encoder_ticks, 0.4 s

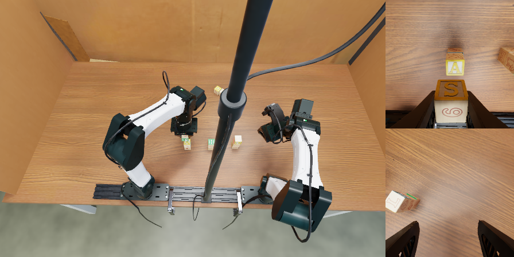R joints -17 58 46 -53 -25 -40, 241 -248 159, 49 28 -83, 48 -87 -1, 60. L joints -36 92 72 -72 0 -36, 216 87 128, -4 2 -100, -1 -100 -2, 29. Camera -196 30 930, 49 3 -87, 3 -100 -1
1858,2706,2572,1442,1764,1589,60,1635,3089,2863,1224,2048,1637,29

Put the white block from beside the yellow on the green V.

1858,2706,2572,1442,1764,1589,60,1628,3083,2829,1273,2044,1619,0
